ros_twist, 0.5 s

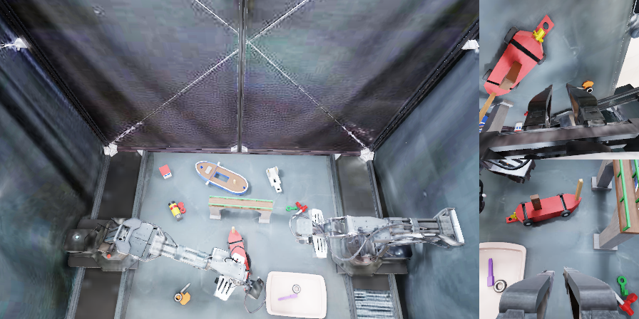R 0 -203 203, 0 57 -82, 100 0 0, 9. L -117 59 73, 1 27 -96, -91 40 10, 29. Camera -222 6 1251, 44 0 -90, 2 -100 1

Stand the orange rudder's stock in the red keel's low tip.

right_twist: {linear: {x: 0.000, y: 0.000, z: 0.000}, angular: {x: 0.00, y: 0.00, z: 0.00}}
right_gripper: {position: 0.009}
left_twist: {linear: {x: -0.005, y: 0.024, z: -0.004}, angular: {x: 0.04, y: 0.35, z: -0.61}}
left_gripper: {position: 0.030}
